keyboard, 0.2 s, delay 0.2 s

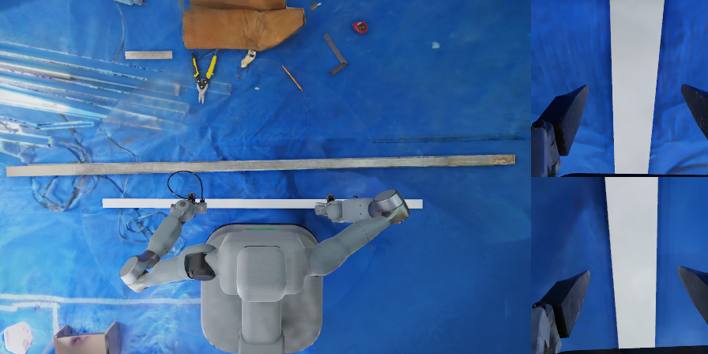R 330 2355 -251, -1 100 0, 0 0 100, 74. L -347 2354 -244, 0 100 0, 0 0 -100, 75. Camera 2408, 1 100 -5, 100 -1 0

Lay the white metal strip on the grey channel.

R> f4 L> f3
